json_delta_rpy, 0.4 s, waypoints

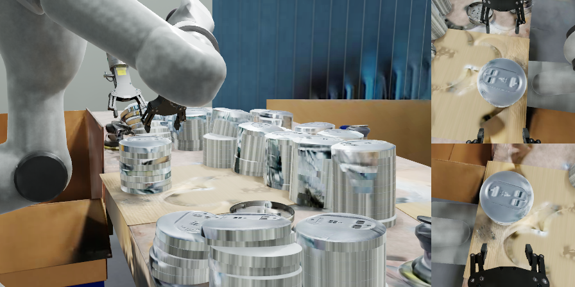R 278 21 190, -5 49 -87, 100 10 0, 69. L 256 264 191, 4 -50 -86, -100 -9 0, 69. Camera -79 -1098 385, 40 90 -20, 91 -40 0

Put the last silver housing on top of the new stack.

{"done": true}
